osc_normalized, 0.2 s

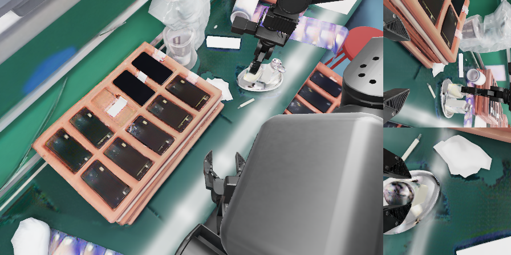R 229 -522 110, 5 -4 -100, 16 -99 4, 41. L 165 -145 150, 42 -81 -40, -89 -45 -3, 77. Camera 163 56 844, 18 -30 -94, -86 -52 0

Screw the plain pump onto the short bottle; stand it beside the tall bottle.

[-0.002, -0.006, -0.033, 0.000, 0.000, 0.000, 0.49, 0.000, 0.000, 0.000, 0.000, 0.000, 0.000, -0.42]
